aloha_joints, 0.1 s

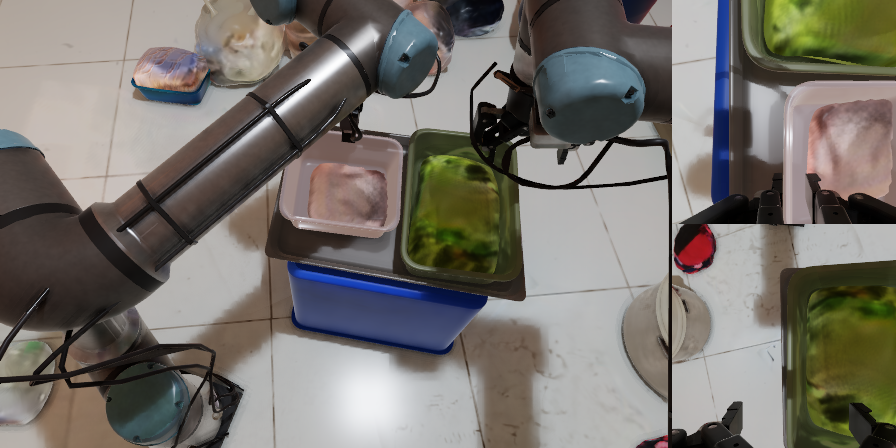R joints 102 -87 69 -72 -102 1, 466 -121 460, 4 -19 -98, -19 96 -20, 87. L joints 61 -82 72 -70 -98 -130, 483 142 389, -22 -4 -98, -96 -19 22, 22. Camera 7 9 1016, 43 14 -89, 33 -94 1
[1.058, -1.427, 1.254, -1.228, -1.716, -2.265, 0.25, 1.786, -1.515, 1.208, -1.259, -1.774, 0.021, 1.00]

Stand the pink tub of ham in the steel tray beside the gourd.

[1.071, -1.362, 1.022, -1.058, -1.715, -2.252, 0.55, 1.786, -1.515, 1.208, -1.259, -1.774, 0.021, 1.00]
